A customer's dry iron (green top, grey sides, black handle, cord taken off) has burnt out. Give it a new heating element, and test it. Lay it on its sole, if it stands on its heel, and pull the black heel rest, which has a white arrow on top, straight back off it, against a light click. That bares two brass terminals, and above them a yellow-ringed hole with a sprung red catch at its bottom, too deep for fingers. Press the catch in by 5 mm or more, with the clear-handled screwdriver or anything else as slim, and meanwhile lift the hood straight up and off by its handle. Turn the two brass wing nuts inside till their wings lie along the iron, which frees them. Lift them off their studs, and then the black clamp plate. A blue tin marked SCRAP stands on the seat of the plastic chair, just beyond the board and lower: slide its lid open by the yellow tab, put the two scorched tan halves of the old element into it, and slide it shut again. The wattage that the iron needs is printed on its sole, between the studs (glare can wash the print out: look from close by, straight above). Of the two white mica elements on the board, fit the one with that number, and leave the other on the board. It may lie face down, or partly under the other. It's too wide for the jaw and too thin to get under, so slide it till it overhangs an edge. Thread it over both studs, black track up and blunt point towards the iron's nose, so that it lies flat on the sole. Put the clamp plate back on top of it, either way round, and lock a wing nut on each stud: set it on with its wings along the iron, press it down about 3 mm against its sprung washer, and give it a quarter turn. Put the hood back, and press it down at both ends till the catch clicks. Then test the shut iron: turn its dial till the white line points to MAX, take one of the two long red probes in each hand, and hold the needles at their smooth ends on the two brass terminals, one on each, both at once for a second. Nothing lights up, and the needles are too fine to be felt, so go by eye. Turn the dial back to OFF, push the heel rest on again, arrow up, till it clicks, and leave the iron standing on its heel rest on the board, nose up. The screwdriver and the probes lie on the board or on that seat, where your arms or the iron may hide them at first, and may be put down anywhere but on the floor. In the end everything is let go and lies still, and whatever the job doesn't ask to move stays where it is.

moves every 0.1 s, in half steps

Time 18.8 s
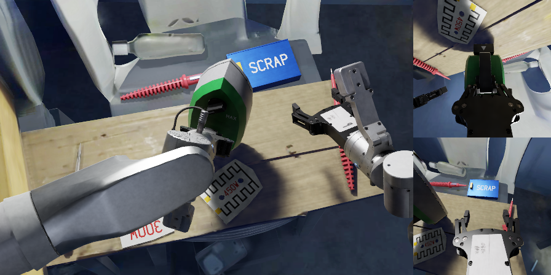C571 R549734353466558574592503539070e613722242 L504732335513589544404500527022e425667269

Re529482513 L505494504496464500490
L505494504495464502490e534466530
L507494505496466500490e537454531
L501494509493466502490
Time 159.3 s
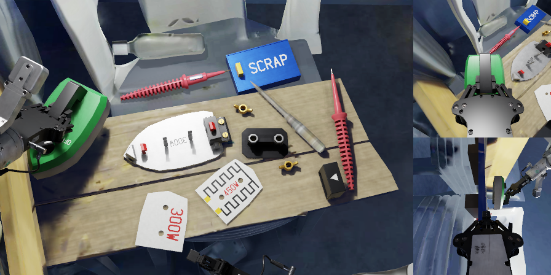C571 R493761289410500543500400500000e611710278 L440730345533571562589499453022e401668228

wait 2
R499498502500500500520
R499500502500500500520
R500500500500500500516
hold
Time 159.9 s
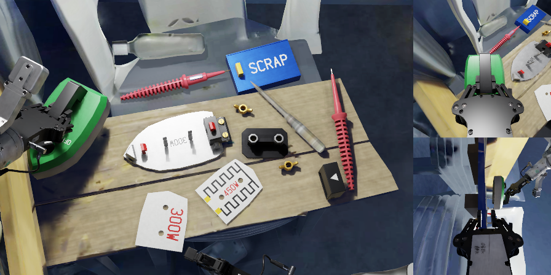C571 R493761289410500543500400500020e610710278 L440730345533571562589499453022e401668228

hold
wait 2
R490500505
R482500508
R481498512
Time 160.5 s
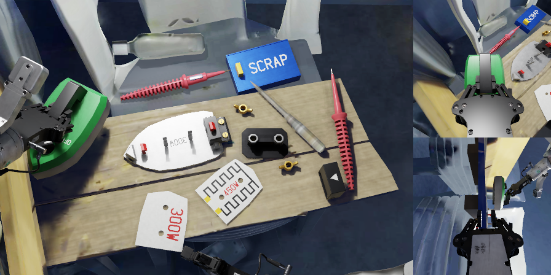C571 R491761290410500543500400500020e609710279 L440730345533571562589499453022e401668228

R483498511
R489500507
R490500505
R487500506
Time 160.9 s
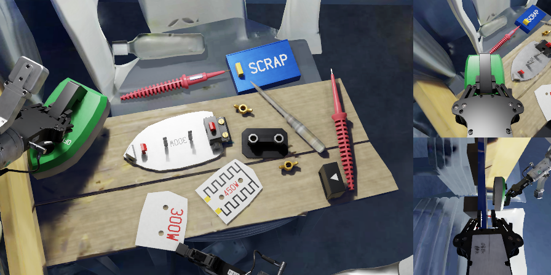C571 R489761291410500543500400500020e608711279 L440730345533571562589499453022e401668228

R485498507
R489498507
R494500504
hold
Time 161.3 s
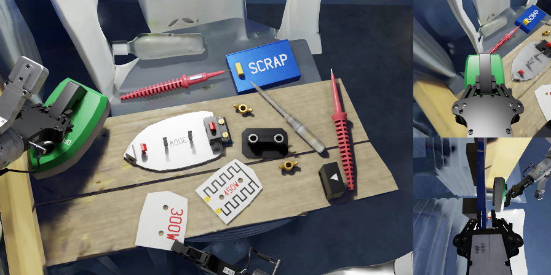C571 R488761292410500543500400500020e606711280 L440730345533571562589499453022e401668228

hold
hold
R500500500500498500480
R500500500500498500480
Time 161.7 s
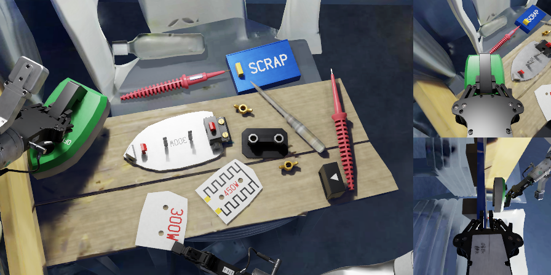C571 R487761292410500543500400500007e606711280 L440730345533571562589499453022e401668228

R500500500500500500490
hold
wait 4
R500486500
R500472500
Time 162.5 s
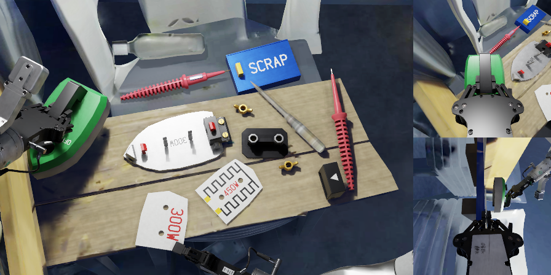C571 R487760292410500543500400500003e607710280 L440730345533571562589499453022e401668228

R502450505491502507498
R504438512480502514498
R506440517472504517498
R509446522470506518498
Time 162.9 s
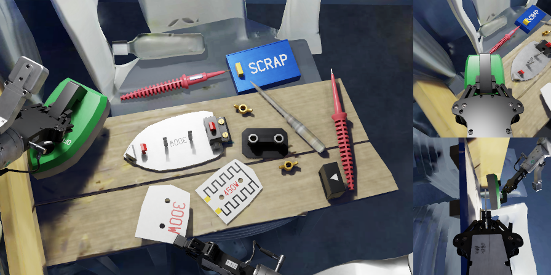C571 R488750294411500545508402517003e612707281 L440730345533571562589499453022e401668228

R507454520469504520498
R508458518468504522498
R509464516469506520498
R508468514469506520498
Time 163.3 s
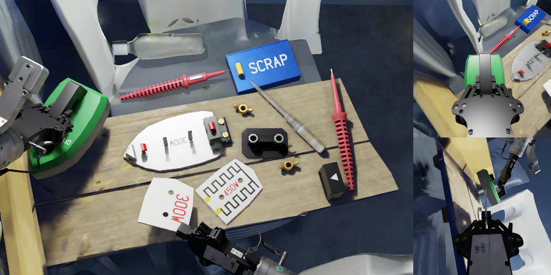C571 R490743297412498548523411539003e616706279 L440730345533571562589499453022e401668228

R504472512467506520498
R504476512467506520498
R503476510469506520498
R503478510469508520498
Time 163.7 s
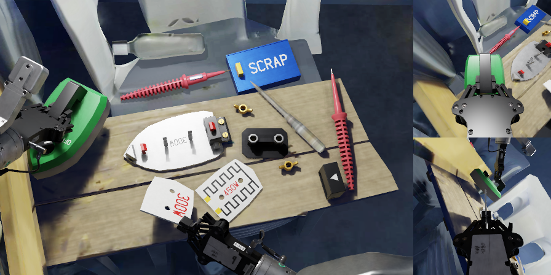C571 R491739299415499553536427557003e618706277 L440730345533571562589499453022e401668228

R501480509469508520498
R501480509469508520498
R501480509469508520498
R501480509469508520498e504512478
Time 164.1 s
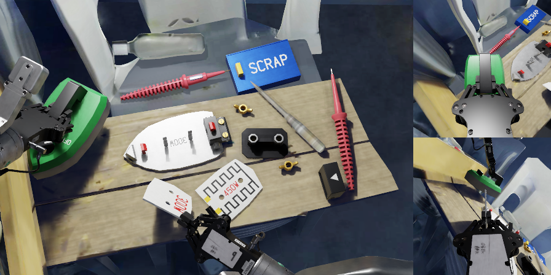C571 R491736301418501558549447570003e618708274 L440730345533571562589499453022e401668228

R501480509468508522498e504512478
R501482509468510522498
R500482511469510520498
R498480510469508520498
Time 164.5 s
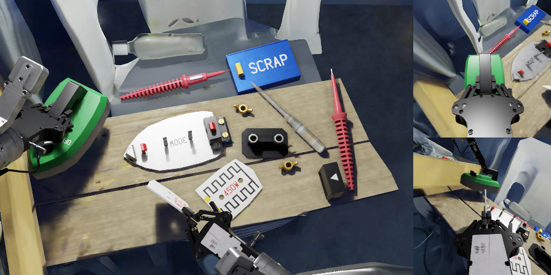C571 R491734303422504563559473576003e619710271 L440730345533571562589499453022e401668228

R500478513469508520498
R500478513468508522498
R501476520470508523498
R503476527472508524498
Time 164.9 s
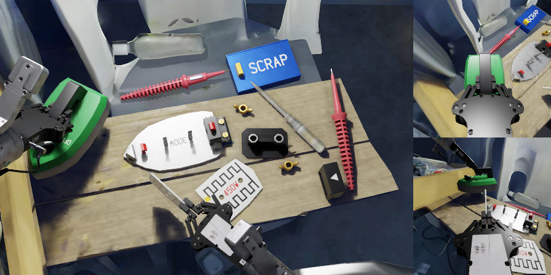C571 R492731307425508566566500575003e619710269 L440730345533571562589499453022e401668228

R505484532475508527498
R507494533476508529498
R510506531477510528498
R508506529477510528498e495516479
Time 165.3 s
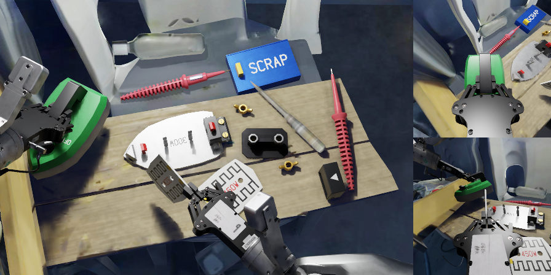C571 R493731313428505569567527569003e618711267 L440730345533571562589499453022e401668228

R507508528475510527498e493516478
R508510529475510527498
R509508527477510528498
R509508527477510528498
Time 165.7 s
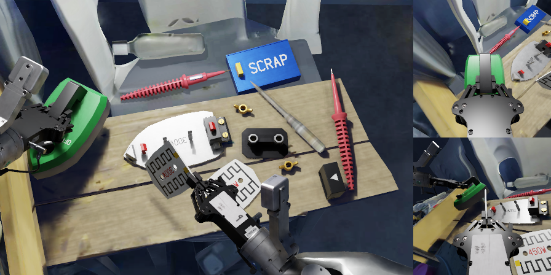C571 R495733318432504573564553557003e617714264 L440730345533571562589499453022e401668228

R507506526477510528498
R507506528477510528498
R507506528475510527498
R507504526475510527498
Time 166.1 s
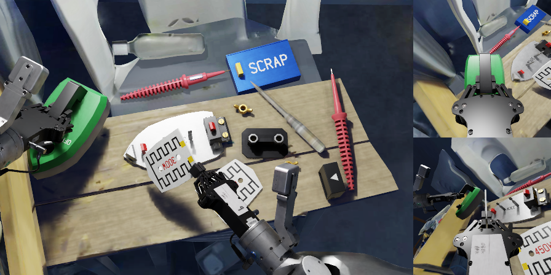C571 R496735323436506576554574540003e615716262 L440730345533571562589499453022e401668228

R507502526476510529498
R508504529477510528498
R508504529477510528498
R508502529477510528498e489516472
